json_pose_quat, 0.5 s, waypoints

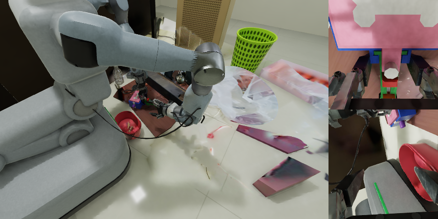R 248 -84 189, -32 89 -33, -4 -36 -93, 79. L 337 105 47, 4 -6 -100, 84 55 0, 48. Camera -97 -660 893, 43 53 -74, 77 -63 0
{"right": {"position": [0.248, -0.084, 0.189], "rotation": [0.560, -0.812, -0.076, 0.145], "gripper": 0.079}, "left": {"position": [0.337, 0.105, 0.047], "rotation": [0.034, 0.476, 0.879, -0.018], "gripper": 0.048}}

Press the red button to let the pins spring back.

{"right": {"rotation": [0.561, -0.812, -0.074, 0.146], "gripper": 0.080}, "left": {"position": [0.337, 0.104, 0.036], "rotation": [0.036, 0.472, 0.880, -0.021], "gripper": 0.005}}
